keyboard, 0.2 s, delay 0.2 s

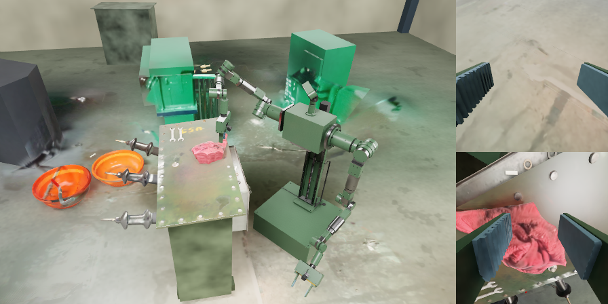R -34 1062 1575, -6 100 -7, -27 -8 -96, 45. L 419 1768 1037, -51 66 -56, -72 4 70, 86. Base. Head -43 36. Camera 1218, 0 59 81, 100 0 0

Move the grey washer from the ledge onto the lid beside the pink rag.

R> d51 f2 s1 i1 q9 j2 B 0 0 0.1
